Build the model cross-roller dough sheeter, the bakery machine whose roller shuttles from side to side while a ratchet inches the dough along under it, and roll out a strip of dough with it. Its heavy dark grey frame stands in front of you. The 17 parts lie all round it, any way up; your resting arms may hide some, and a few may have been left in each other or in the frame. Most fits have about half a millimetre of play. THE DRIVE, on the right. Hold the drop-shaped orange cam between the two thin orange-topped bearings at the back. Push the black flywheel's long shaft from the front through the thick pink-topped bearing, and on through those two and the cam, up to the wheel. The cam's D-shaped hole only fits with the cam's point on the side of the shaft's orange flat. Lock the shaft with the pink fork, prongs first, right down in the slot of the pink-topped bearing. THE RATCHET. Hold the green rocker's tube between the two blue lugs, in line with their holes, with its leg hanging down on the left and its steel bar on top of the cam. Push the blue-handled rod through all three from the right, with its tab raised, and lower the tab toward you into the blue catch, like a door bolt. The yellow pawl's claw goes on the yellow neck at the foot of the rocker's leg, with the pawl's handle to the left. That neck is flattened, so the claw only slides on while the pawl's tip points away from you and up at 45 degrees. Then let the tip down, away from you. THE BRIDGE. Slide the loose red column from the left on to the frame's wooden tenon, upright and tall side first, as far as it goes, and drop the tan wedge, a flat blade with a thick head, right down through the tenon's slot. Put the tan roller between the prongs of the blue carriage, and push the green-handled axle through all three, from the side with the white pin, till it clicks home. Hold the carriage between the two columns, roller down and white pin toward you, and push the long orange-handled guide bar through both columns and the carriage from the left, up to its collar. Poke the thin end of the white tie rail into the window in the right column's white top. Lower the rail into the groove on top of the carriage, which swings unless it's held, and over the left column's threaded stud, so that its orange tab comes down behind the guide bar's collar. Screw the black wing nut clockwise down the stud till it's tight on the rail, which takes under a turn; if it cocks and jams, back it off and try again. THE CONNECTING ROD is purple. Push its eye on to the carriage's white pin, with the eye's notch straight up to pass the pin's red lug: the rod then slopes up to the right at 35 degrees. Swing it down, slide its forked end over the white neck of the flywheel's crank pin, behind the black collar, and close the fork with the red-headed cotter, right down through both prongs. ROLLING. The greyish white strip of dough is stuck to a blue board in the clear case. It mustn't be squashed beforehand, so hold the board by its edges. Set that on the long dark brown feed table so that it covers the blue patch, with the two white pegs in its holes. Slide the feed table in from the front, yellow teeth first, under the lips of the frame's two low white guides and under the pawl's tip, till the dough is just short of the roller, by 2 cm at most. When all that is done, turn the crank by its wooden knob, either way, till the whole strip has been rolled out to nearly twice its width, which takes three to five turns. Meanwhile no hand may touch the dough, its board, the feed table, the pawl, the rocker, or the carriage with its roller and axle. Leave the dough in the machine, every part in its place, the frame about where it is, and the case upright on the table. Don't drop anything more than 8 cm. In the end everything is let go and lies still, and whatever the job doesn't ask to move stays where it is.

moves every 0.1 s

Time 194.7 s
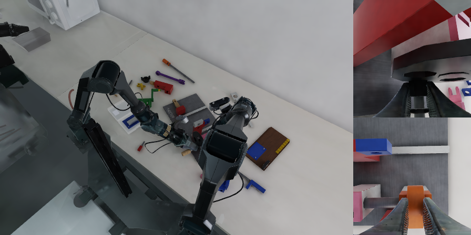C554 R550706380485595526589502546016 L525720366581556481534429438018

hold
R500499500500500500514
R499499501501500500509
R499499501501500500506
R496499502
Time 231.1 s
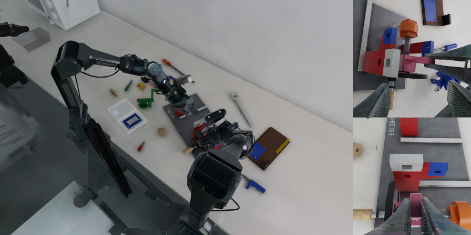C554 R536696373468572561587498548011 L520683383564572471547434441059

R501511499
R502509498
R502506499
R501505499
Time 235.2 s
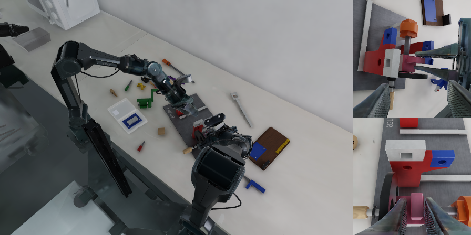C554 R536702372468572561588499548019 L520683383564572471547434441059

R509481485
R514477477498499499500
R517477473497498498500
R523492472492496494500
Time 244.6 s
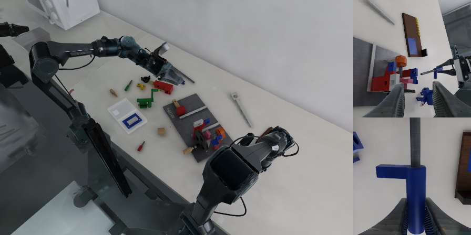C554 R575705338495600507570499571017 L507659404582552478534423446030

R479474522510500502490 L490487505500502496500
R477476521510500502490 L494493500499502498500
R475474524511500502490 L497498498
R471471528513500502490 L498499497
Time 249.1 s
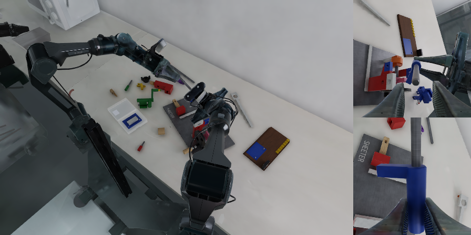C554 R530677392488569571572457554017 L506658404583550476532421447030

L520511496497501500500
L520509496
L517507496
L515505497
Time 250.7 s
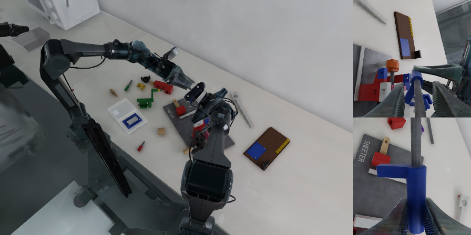C554 R530677392488569571572457554017 L516664402583549474532420450030

hold
hold
hold
hold
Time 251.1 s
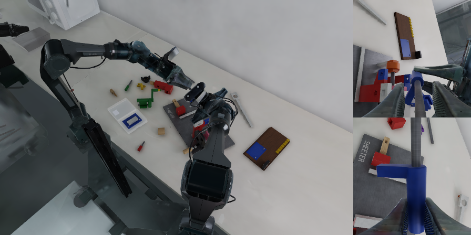C554 R530677392488569571572457554017 L517664402583549474531420449030

L500499500500500500470
L500500500500500500470
L500500500500500500484
L500500500500500500493
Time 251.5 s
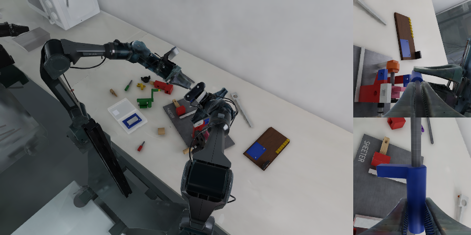C554 R530677392488569571572457554017 L517663402583549474531420449007

L500500500500500500493
L500500500500500500493
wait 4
R500500500500500500514
R500500500500500500511
R500500500500500500508
hold
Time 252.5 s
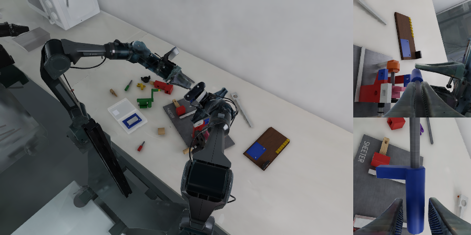C554 R530676392488569571572457554027 L517664402583549474532420449007

hold
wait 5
R501491489500500500512
R503481478500500499512
R505474471500502502506
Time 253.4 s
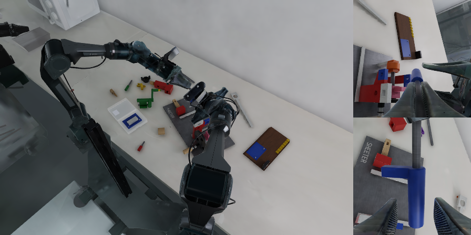C554 R530673389487569571572456555038 L517664402583549474532420449008

R508474469499505504500
R508483476498510510500
R508491483497514515500
R507496490497516518500 L504500501495499500493
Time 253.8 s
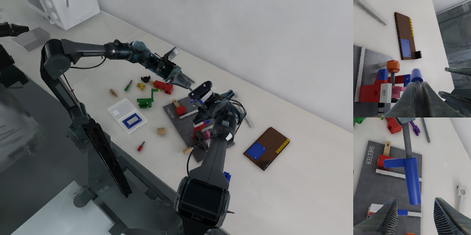C554 R532667382487569571581466548038 L517664402583549474531420449008

R507497493497517520500 L507500502490498500493
R505497495498518520500 L512500503483497501493
R505496496498518521500 L514501505479497501493
R505497497498518521500 L514502505477497502493
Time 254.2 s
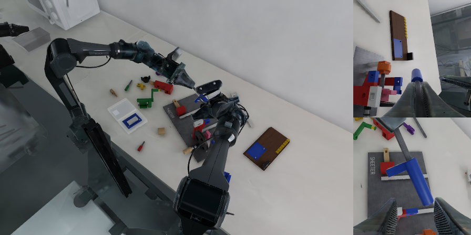C554 R534666382486568572594486532038 L521664403584545470533413463008

R505497497498518521500 L514502504476497502493
R505498497498517521500 L513502502476498502493
R505499497498517521500 L512502501476498501493
R505500498497517521500 L510502500478499501493
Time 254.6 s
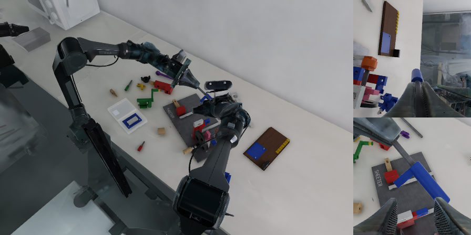C554 R535665382485566573599507514038 L526665403585538463536408486008

R504501498497517521500 L509502500479499501493
R504502498496518521500 L505500500486500501493
R505502498496518521500 L502499500492500500493
R505503498496517521500 L500498500496501500493
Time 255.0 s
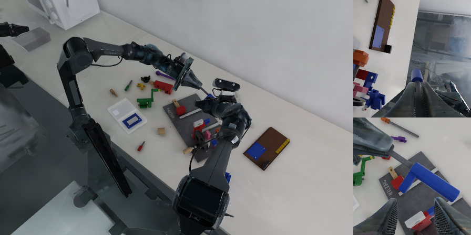C554 R536665382484565574595529495038 L528666403585534460537407498008

R505503498496517521500 L499499500497501500493
R505504499496517522500
R504505499496517522500
R504505499495517522500
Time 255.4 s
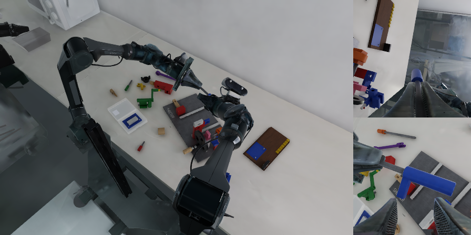C554 R537664382483564575584549477038 L528666403585534458537407500008

R504505498495516522500
R504505498495516522500
R505504498495516522500
R504504498495516522500
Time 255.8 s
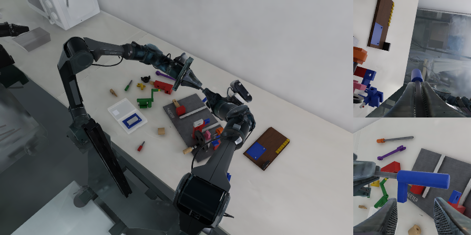C554 R538665381482563575565565461038 L527666403584533458537407500008

R504504498495516522500
R504503499495516521500
R504503499495517521500
R504503498495517522500
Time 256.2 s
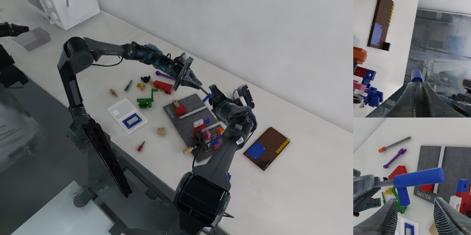C554 R539665381481563576541575448038 L527666403584533458537407500008

R504503498496516522500
R504503498496516522500
R503504498495516522500
R503505498494516522500
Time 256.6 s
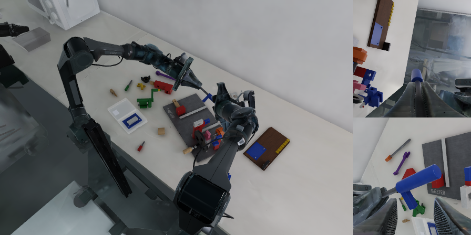C554 R539664381481561577513579441038 L527666403584533458537407500008

R503505497494516522500
R504504497494515522500
R504504497495515522500
R504504498495516522500
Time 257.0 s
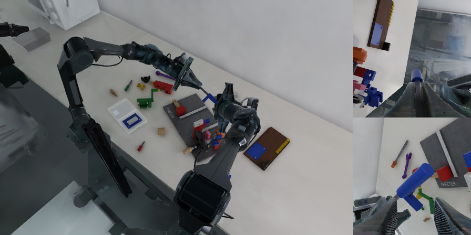C554 R540664381480560577485576437038 L527666403584533458537407500008

R503503498495516522500
R503504497494516523500
R504504497494516523500
R505504498495515523500
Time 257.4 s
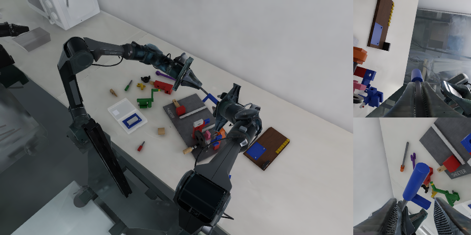C554 R541663381480559578457566439038 L527666403584533458537407500008

R505504498495515522500
R505504498495514521500
R505504498495513519500
R503504498497509513500
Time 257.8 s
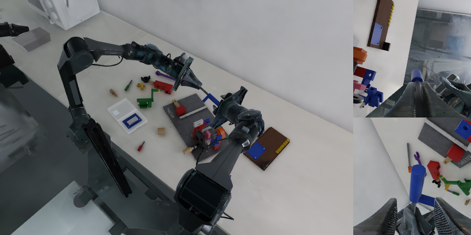C554 R543663381480558579436553444038 L527666403584533458537407500008

R502504499498505507500
R501504499499502504500
R502505498499501502500
R502505498
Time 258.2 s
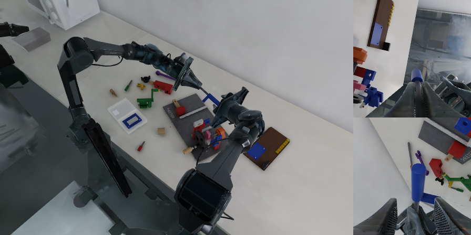C554 R543663381480557579433551446038 L527666403584533458537407500008

R502505498
R501505498
R500503499
hold
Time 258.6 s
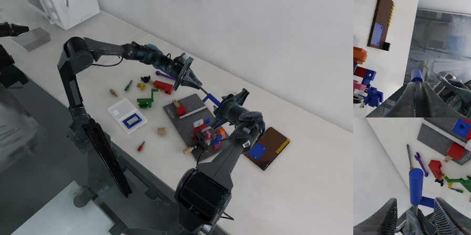C554 R543664381480558579432550446038 L527666403584533458537407500008

hold
hold
R498507508499499502500
R497513515498499503500
R496513518498498503500
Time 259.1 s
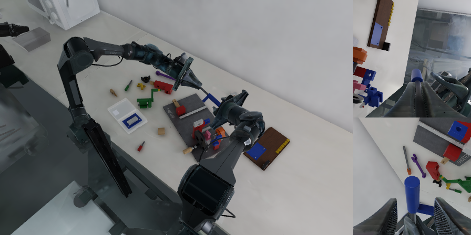C554 R543668382477559577431545444038 L527666403584533458537407500008

R495509518
R497504517
R498503516
R499501514
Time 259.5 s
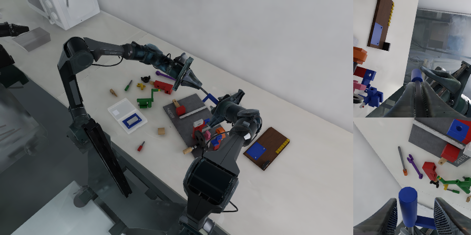C554 R541672386475560576431543442038 L527666403584533458537407500008

R499499512
R499499511
R499499511
R499499511
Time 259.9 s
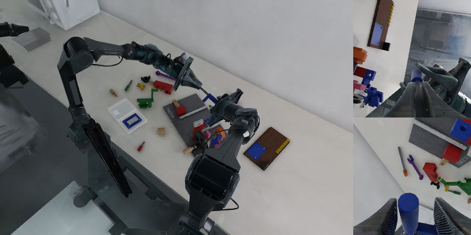C554 R541673389475560576431544442038 L527666403584533458537407500008

R500498510
R500497508
R500496506
R500495505
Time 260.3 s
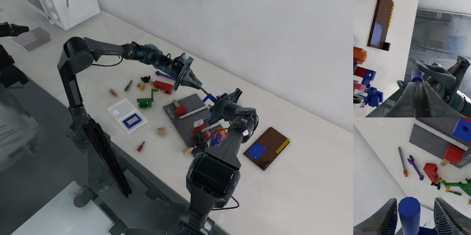C554 R540674390475560576431544443038 L527666403584533458537407500008

R500495505
R501495504
R501496503
R500497502
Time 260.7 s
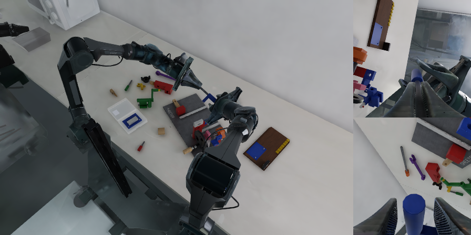C554 R541673391476559577431545443038 L527666403584533458537407500008

hold
hold
hold
hold
R501500500500500501461
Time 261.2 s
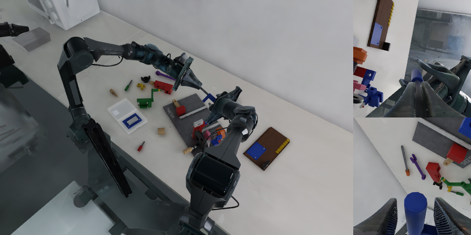C554 R540673391476559577431546443031 L527666403584533458537407501008

R500500500500500501461
R500500500500500501476
R500500500500500501484
R500500500500500501484
R500500500500500500484
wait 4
L500500501500500500514
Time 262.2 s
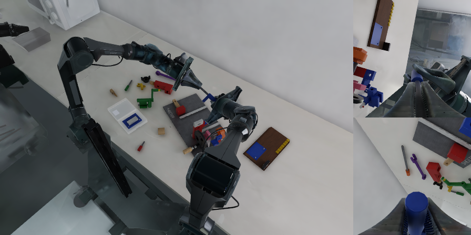C554 R540673391476559577431546443017 L527666403584533458537407501009

L500500501500500500511
L500500500500500500508
hold
hold
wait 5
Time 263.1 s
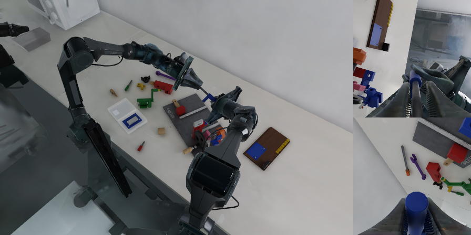C554 R540673391476559577431546443017 L528665403585533458536407501018

L487496506500500500524
L475492512500500500524
L465489514503502500512
L462487510506503500500
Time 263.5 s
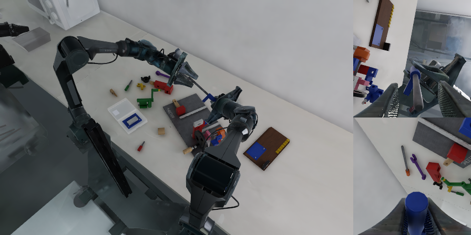C554 R540673391476559577431546443017 L520663408585533459536407500041

L465492499512508501500
L470497490517511502500
R502509488496500502490 L476503484519513502500
R505518475492501504490 L479506483520513502500
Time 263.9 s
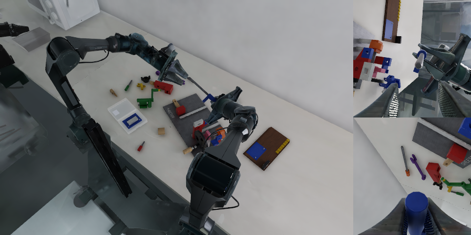C554 R541674390476560576431544443017 L511661406580541456536409482041

R506521472491501504490 L484506486516511501500
R506521466490501505490 L486507486514510502500
R506520462490502505490 L487508487514510502500
R507521458489502506490 L487509486514510502500
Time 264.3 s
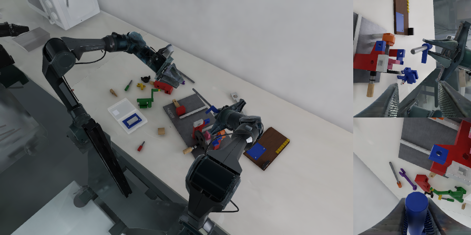C554 R544681380474566570427534441017 L507663403575549455536413465041

R504516467491501504490 L490507489511508501500
R505514466491502505490 L490507489511509502500
R506514462491504505490 L489508489512510502500
R508516456490505507490 L488510488514511503500
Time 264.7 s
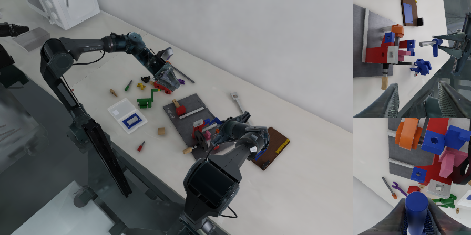C554 R546685369473571565423524441017 L504666401569556454534419452041

R505513466492504505490 L491507491511509501500
R507511466492505505490 L491508491511509502500
R510510463492507506490 L490509491512509502500
R513511457491508507490 L488511490514511503500
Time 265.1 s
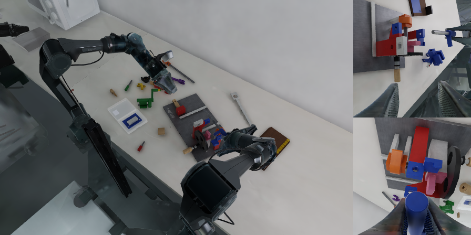C554 R551689358474575561417515446017 L501669399563563455531426441041

R508509466493506505490 L490508493511509502500
R509510466493506505490 L490510494511509502500
R513511465492507506490 L489511493511509502500
R517513460490508507490 L488513492513511503500
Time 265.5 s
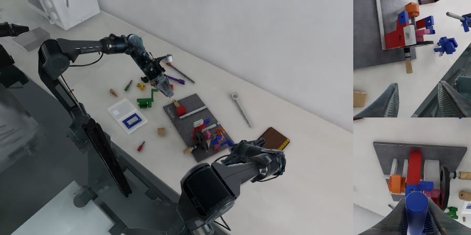C554 R556691348476578558412508453017 L498672397557570456527434430041

R511511469492505506490 L490510494510509502500
R512518472490502508490 L490512496511509503500
R515524474488500509490 L489513495512510503500
R519529471486500510490 L487515494513512504500
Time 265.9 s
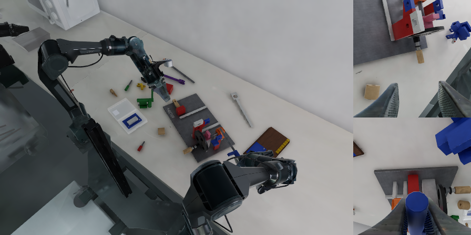C554 R562697339473582550410497457017 L495676396550576459522443421041

R516533474485497510490 L485519495515514505500
R512536478485494511490 L483522496517516507500
R505525486489495508490 L481525498518518508500
R500513490494497505490 L480526499518519508500
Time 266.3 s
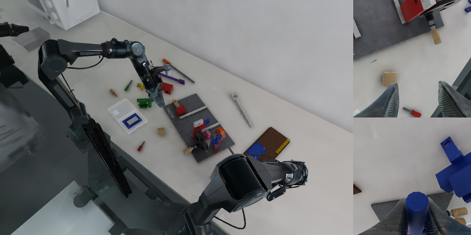C554 R566706334464585538412484455017 L490682394537586465512459410041

R497504494497498503490 L480527500518519509500
R496502496499499503490 L480528501517519510500
R496502496499499503490 L481528503517519510500
R496502496499499503490 L481528504517519510500
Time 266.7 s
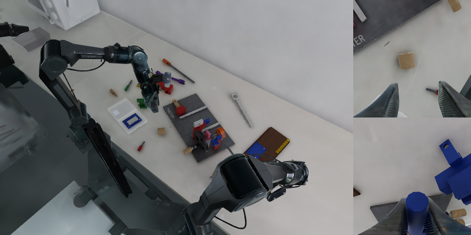C554 R566706334463585537413482454017 L484690395522594475496476403041

R497502496 L482526505516520510500
R498501497 L483525507516520510500
R499501498 L484524508516520510500
L484523509516520510500
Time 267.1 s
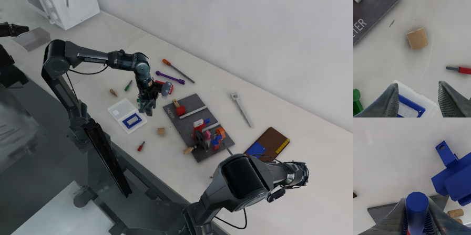C554 R566706333462585537413481454017 L478697397507599488477490403041

L485521510516520510500
L486520511516521510500
L487518511516521510500
L488517512515521510500
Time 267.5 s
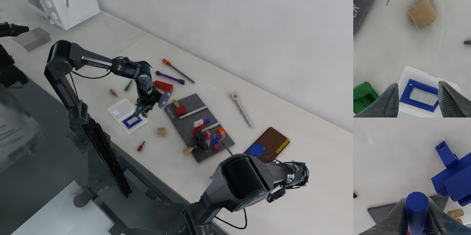C554 R566707333462585537413481454017 L473703399495600504458501409041

L490515513515521510500
L491514514515521510500
L492512513515522510500
L492511513515522510500
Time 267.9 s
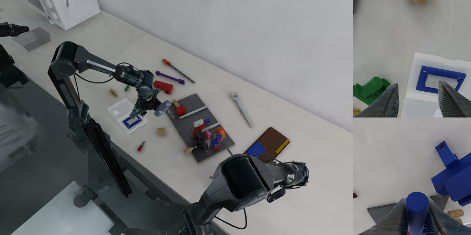C554 R566707333462585537413481454017 L470707403487597521438509422041

L494509514514522510500
L496508514514522510500
L498507514514522510500
L499506513514523510500
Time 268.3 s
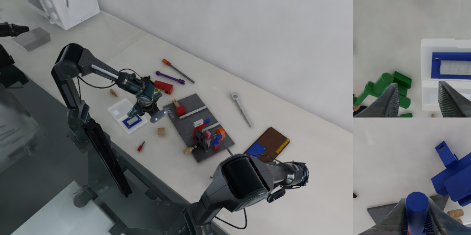C554 R566707333462585537413481454017 L469709407484591537421511439041

L500505512514523510500
L502503512514523509500
L504502511514523509500
L506501511514523509500
